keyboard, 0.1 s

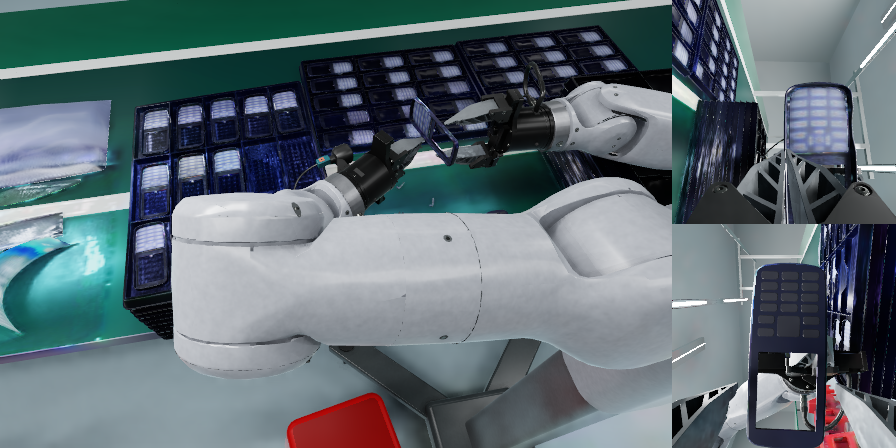R 166 488 481, -98 0 -19, 0 100 -1, 65. L 132 514 495, 76 1 65, 1 -100 0, 1. Camera 762, -1 83 56, 100 1 0

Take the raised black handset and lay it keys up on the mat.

R> x2 L> x1
